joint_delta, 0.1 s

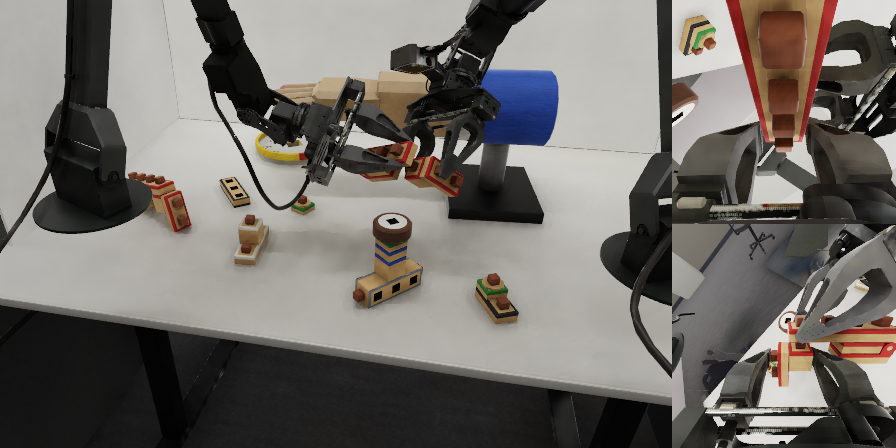R joints 25 26 11 30 91 -112, 232 -64 163, -71 22 -67, 61 68 -41, 58. L joints -23 17 49 -101 72 19, 221 -13 187, -10 -97 -21, 71 -22 67, 31. Camera -451 -73 476, 84 17 -52, 20 -98 0

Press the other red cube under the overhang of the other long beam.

R500498494506511496460 L500500500500500500469
